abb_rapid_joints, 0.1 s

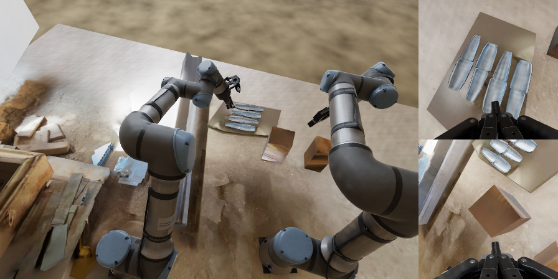R joints -108 -100 -86 -100 118 -53, 467 -464 287, -8 52 -85, 50 -72 -49, 0. L joints -106 -128 -71 -55 66 61, 690 -155 156, 11 -46 -88, -99 -16 -4, 1. Camera -151 9 1063, 57 -3 -82, -2 -100 3
T_ROB_R: MoveAbsJ [-107.9,-99.5,-86.4,-99.7,118.1,-53.4], vmax, fine, tool0;
T_ROB_R: g_MoveTo 0.0;
T_ROB_L: MoveAbsJ [-106.4,-128.2,-71.5,-55.3,65.7,61.5], vmax, fine, tool0;
T_ROB_L: g_MoveTo 0.5;

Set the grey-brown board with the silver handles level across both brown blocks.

T_ROB_L: MoveAbsJ [-101.3,-133.3,-72.2,-47.9,67.6,77.1], vmax, fine, tool0;
T_ROB_L: g_MoveTo 0.3;
